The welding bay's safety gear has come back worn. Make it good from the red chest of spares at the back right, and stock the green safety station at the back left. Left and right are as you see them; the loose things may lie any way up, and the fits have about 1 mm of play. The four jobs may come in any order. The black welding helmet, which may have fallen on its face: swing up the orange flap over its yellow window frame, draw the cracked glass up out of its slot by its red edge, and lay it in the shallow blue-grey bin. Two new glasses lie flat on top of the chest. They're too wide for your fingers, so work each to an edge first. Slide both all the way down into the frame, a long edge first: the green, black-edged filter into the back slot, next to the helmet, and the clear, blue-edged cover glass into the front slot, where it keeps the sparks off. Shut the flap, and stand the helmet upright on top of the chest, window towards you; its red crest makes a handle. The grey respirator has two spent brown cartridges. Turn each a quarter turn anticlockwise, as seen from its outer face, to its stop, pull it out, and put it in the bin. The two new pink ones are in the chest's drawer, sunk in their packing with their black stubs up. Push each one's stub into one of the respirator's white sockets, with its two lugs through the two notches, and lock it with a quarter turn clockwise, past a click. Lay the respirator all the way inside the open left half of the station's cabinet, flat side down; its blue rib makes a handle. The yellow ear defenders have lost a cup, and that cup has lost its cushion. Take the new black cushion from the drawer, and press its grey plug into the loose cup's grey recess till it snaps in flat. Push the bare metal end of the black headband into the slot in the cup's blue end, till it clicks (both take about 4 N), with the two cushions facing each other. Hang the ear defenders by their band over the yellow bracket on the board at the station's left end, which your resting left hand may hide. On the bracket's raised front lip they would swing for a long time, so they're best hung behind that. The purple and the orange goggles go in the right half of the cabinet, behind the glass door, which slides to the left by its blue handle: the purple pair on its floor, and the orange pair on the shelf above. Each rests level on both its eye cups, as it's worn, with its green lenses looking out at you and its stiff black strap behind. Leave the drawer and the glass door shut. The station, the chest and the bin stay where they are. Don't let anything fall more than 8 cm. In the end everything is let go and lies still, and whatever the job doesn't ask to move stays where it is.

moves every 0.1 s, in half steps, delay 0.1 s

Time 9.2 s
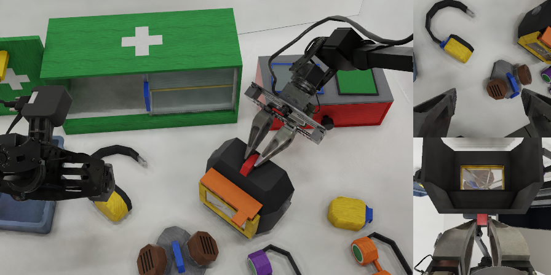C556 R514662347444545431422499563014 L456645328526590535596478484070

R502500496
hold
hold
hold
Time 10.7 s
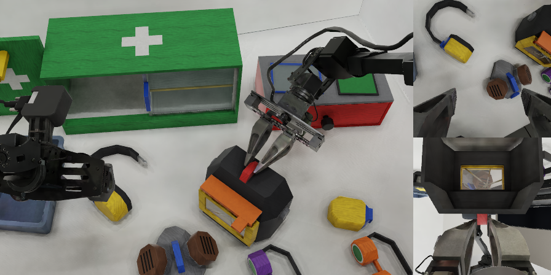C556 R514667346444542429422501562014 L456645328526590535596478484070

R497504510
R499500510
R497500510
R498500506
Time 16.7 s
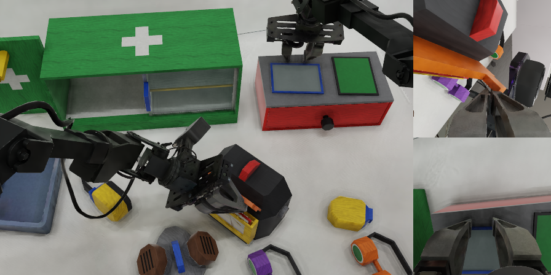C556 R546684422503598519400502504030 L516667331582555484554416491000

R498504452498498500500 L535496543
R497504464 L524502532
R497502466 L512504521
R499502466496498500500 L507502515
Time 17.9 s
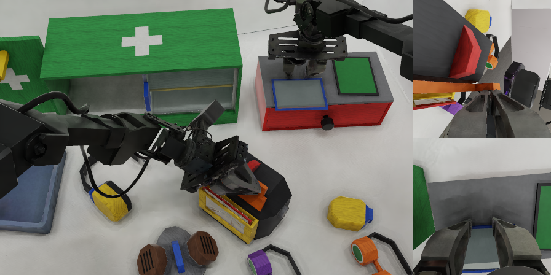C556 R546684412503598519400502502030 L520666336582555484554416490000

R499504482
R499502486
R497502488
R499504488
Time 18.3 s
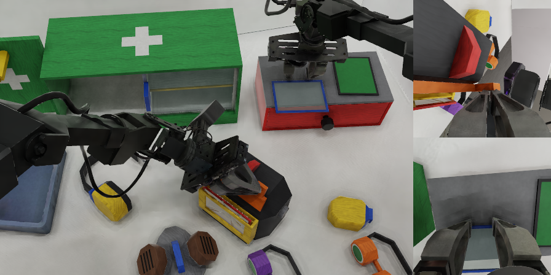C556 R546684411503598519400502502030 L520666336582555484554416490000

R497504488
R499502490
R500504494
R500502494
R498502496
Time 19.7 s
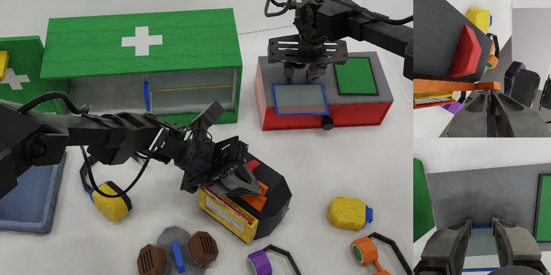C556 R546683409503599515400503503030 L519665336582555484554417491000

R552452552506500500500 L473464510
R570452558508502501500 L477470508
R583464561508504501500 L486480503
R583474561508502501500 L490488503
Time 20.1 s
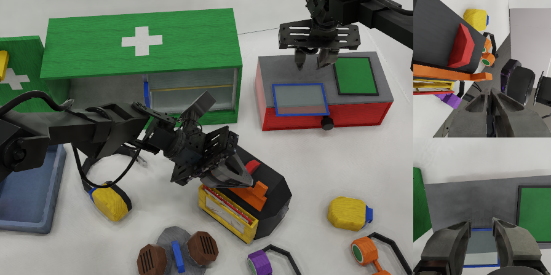C556 R552677414503599516400503502030 L516661337582555484554416491000

R586484559506502500500 L494492502
R561488545 L496492502
R555498540 L496492502
R551502540 L496494502
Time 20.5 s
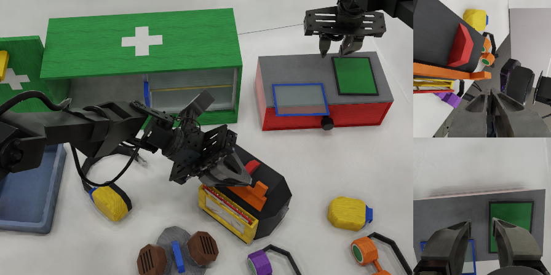C556 R565676421503599517400503503030 L516661337582555484554416490000

R549506540 L496494502
R553504538504502500500 L496498502
R546500534
R532496527
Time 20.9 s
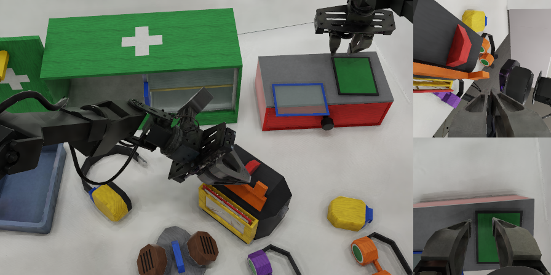C556 R571679424503599516400503503030 L515660338582555485554416490000

R526494526
R524496524
R526496524
R530496524
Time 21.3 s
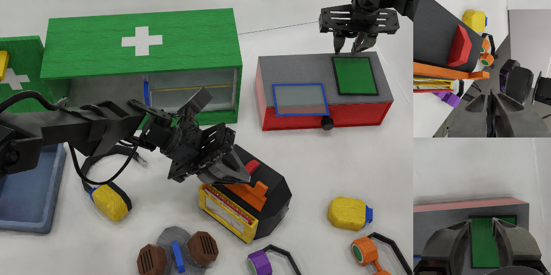C556 R573680426503599516400502502030 L515660338582555485554416490000

R526494522504500500500
R526494522
R526494522
R524492522
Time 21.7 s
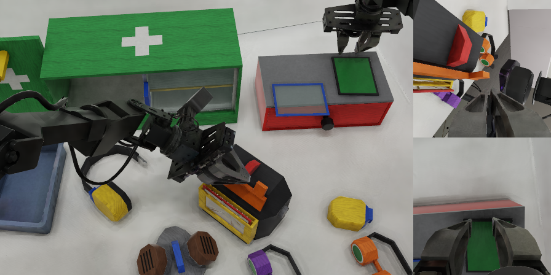C556 R575681427503599515400502502030 L515660338582555485554416490000

R519488520
R517490517
R515490515
R515490515
R515490515
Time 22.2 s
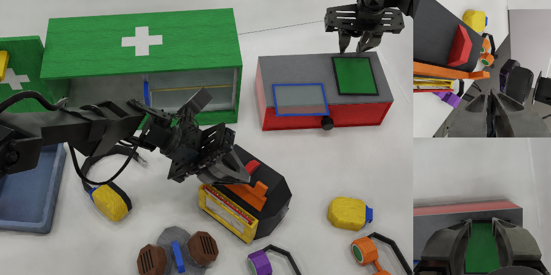C556 R576681427503599516400502502030 L515660338582555485554416490000

R513490515
R509494509
R504496504
hold
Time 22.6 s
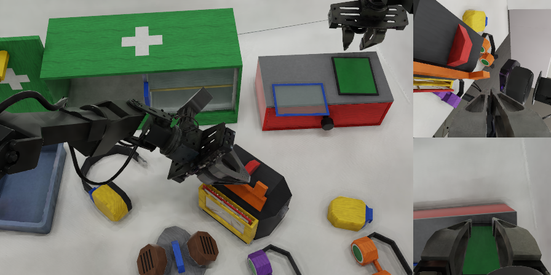C556 R578680429503598517400502503030 L515660338582555485554416490000

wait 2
R496512500
R492524501498498500500
R492530499
R494526500
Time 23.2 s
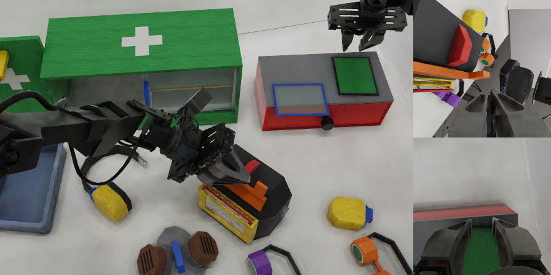C556 R577682429503599517400502502030 L515660338582555485554416490000

R494516500
R496508500
R494504498
R494504498
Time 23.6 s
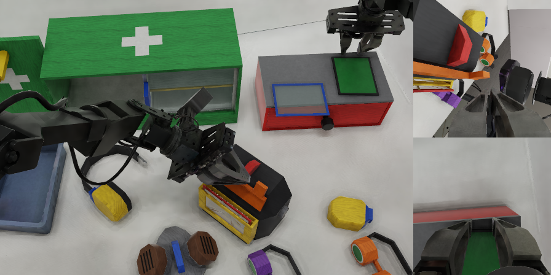C556 R577684430503598517400502502030 L515660338582555485554416490000

R497504488
R498504478
R495504463
R498504452498498500500
R496506450
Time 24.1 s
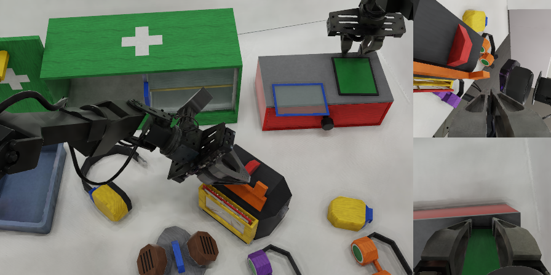C556 R578684426503598519400502502029 L515660338582555485554416490000

R496504454
R493506459496498500500
R492504469
R492504473
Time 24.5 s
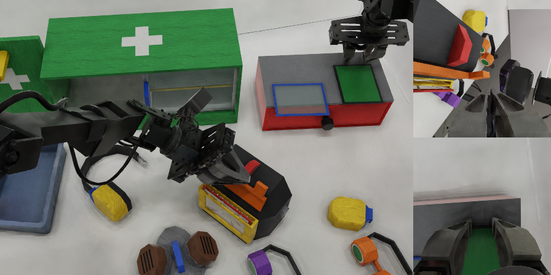C556 R578684422503598519400503501029 L515660338582555485554416490000

R494504471
R494504469
R492504469
R494506469496498500500
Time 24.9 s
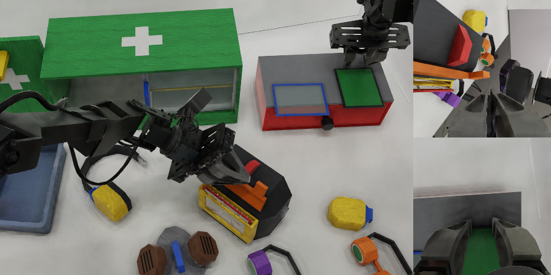C556 R578684419503598519400503501029 L515660338582555485554416490000

R494506475
R494504479
R493504483
R493504485
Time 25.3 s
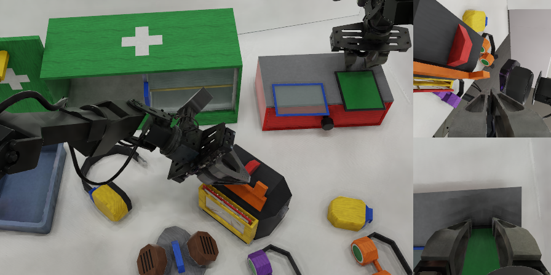C556 R578684418503598519400503500029 L515660338582555485554416490000

R493506485
R493504485
R495504488
R495504492
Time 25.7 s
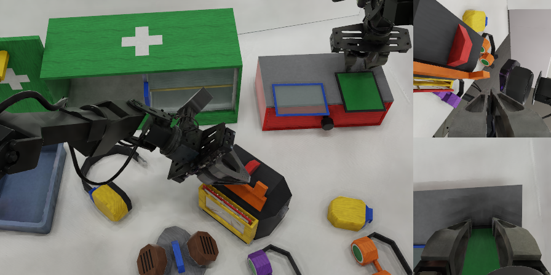C556 R577684417503598519400503500029 L515660338582555485554416490000

R496504496
R498504496
R498502496
R498480504 L490486501473490508514
R499460512 L482474503449482514506
R509426485520518506500 L473456512434474525505
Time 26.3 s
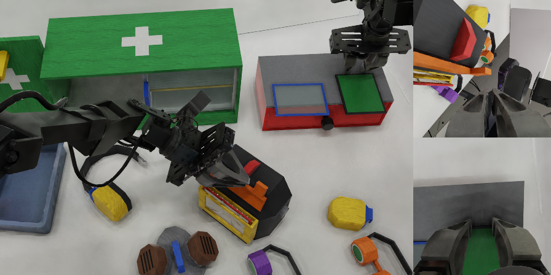C556 R577683415503599515400503500029 L514659336581556480558419508007

R517400457541538513500 L468446520429470533500
R521404441559554521500 L466440521431468541505
R523428436564560527500 L464438519432468547505
R523466442560558531500 L465438517440464553506
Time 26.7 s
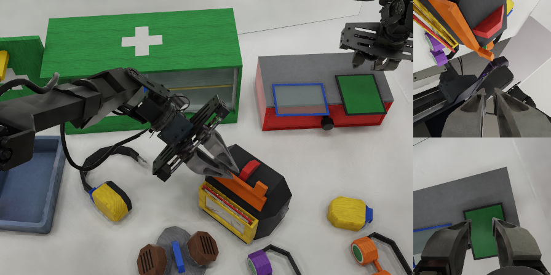C556 R577669406499591541404488526029 L508652338571561466568451555009

R520482451555556534500 L467438517445464560500
R516496449557556543500 L467438517453460564506
R516498445562558551500 L467440515457458567505
R517498443560554557500 L469442516464454569506
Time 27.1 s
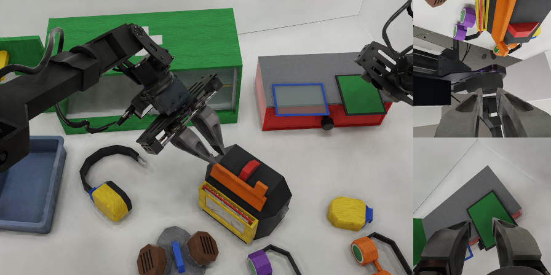C556 R578667397498571570426451547029 L502643340554573458558503581015

R515500443554546556500 L471442514470450572500
R512506445546538556500 L473444512478446573505
R508512448542534557500 L473444514484444571500
R502542470532528557500 L473444514490442571506
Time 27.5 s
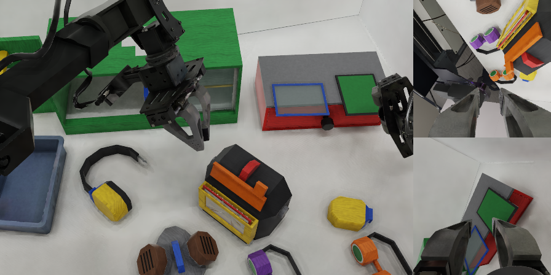C556 R579665388496545589465416541029 L497636341532584456518540590021

R497570488524524554500 L473446512495440570500
R494576502517516541500 L477454510499448558500
R491568509512508529500 L481462511502456546500
R497540512507504515500 L489474507504474526500
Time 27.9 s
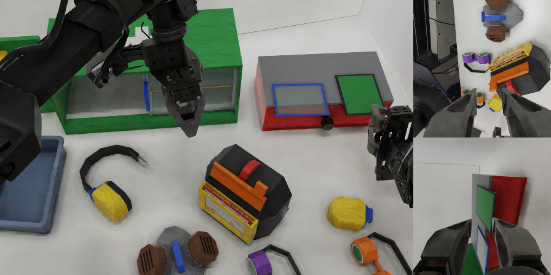C556 R579676387495534594496406533029 L493629342513591460472542586025

R501520508504502506500 L498484506503488512500
R502508504 L502490506504496504500
R502506502 L502492504
R502506502 L504492504
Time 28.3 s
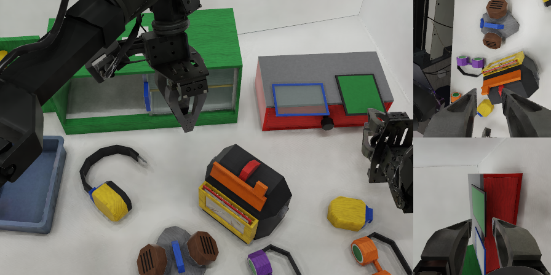C556 R579677388495532595499405532029 L492628343510591460467541585025

R502506502 L504494504
R504504502 L502494502
R504502502
hold
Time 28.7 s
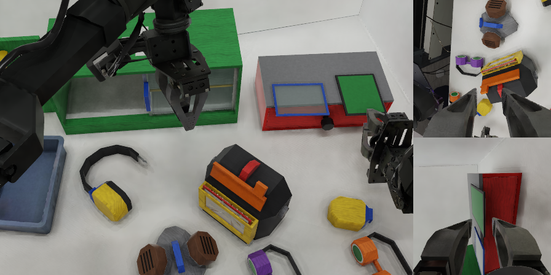C556 R578678388494532595499405532029 L492627343510592461466539585025

hold
hold
hold
hold
hold
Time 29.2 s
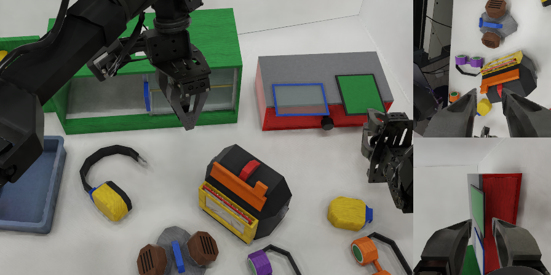C556 R579678388495532595499405532029 L492627343510592462466539585025

hold
R510500495 L494514496487490483500
R523500488502502498500 L489528491475480466500
R521502488 L477542488462462449500
R511504489 L473546486457450440500
R501504490 L477544482457442438500
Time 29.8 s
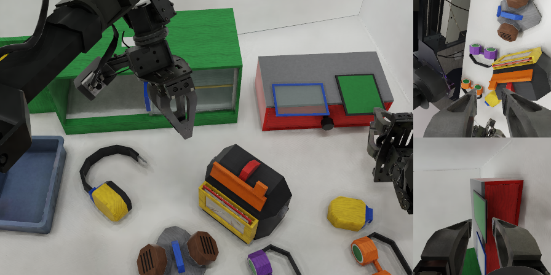C556 R582677388496530595499404530029 L490634341540577449465563569025

R499506490 L481540482459436441500
R501506490 L485538483460432445500
R501506490 L483538485460426449500
R501504492 L483540485459424455500
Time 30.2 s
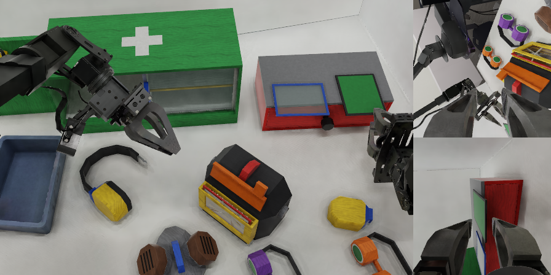C556 R582678388496530595499405530029 L487641339579545459470588538025

R500502494 L483540489459422459500
L485534491464436469500
L487530493472448480500
L492520493483470489500
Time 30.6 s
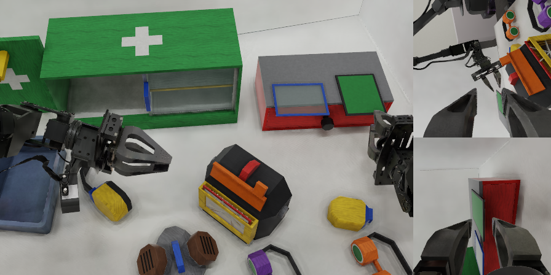C556 R582678387496531595499405531029 L485646338597522487479597511025

L494512494489484493500
L496508496492492497500
L496508494494494498500
L496506494494496498500
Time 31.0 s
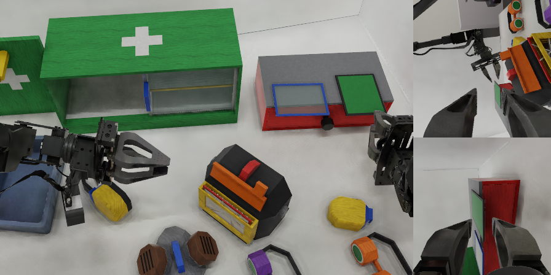C556 R582678387496531595499405531029 L485646338597521491480598507025

L496506494494496498500
L498504496
L498502496
hold
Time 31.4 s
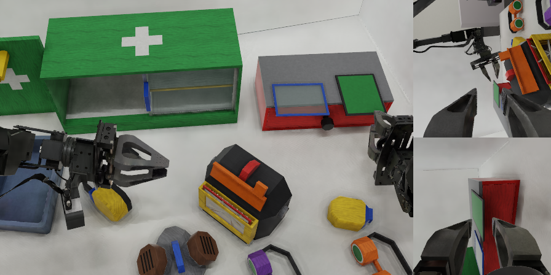C556 R582678387496531595499405531029 L484647337598520493481598505025

hold
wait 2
R497504514
R496506524
R494506530
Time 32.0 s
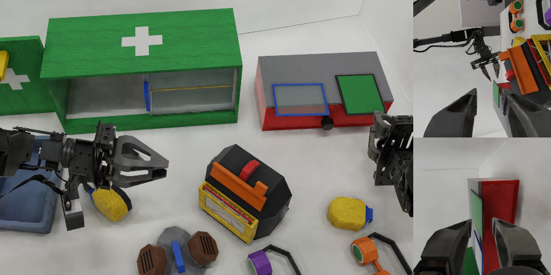C556 R582678388496532595499405532029 L484647337598519493481598505025

R494508528500498500500
R494508524
R492506523
R494506522
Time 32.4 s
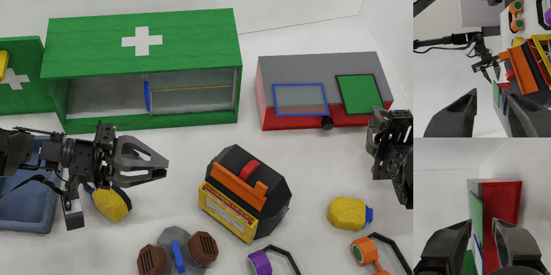C556 R582679391496532595499405532029 L484647337598519493481598505025

R494506522
R496506524
R494504520
R495502514
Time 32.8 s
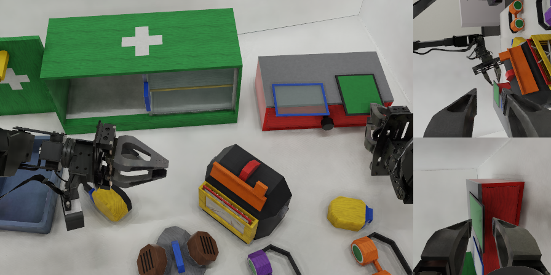C556 R582680394496532595498405532029 L484647337598519493481598505025

R495502510
R495502508
R495500508
R496500506
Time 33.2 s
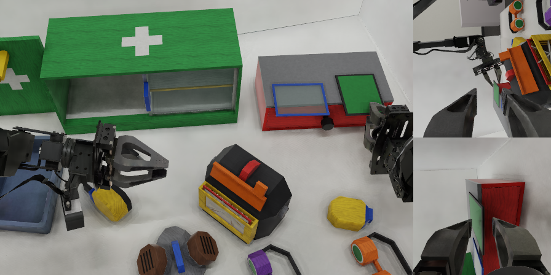C556 R582680394496532595498405532029 L484647337598519493481598505025

R496500504
R496500502502498500471
R498500500500500500471
R500500500500500500485
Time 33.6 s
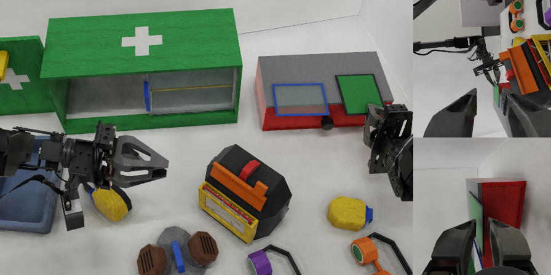C556 R581680395495531595498405531007 L484647337598519493481598505025

R500500500500500500494
R500500500500500500494
R500502498498500500494
hold
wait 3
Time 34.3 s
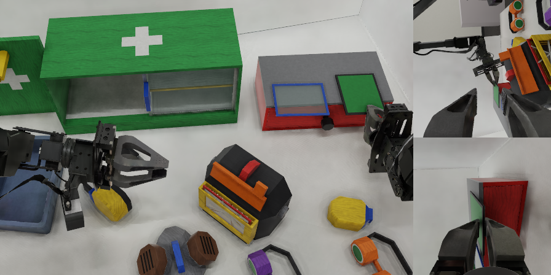C556 R581680395495531595498405531007 L484647337598519493481598505025

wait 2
R500484500 L510510499513516511500
R500470498 L518516495526532522500
R500456500 L528524498544552534500
R500454496 L534528501555562538500
R500456494 L534528503561566541496
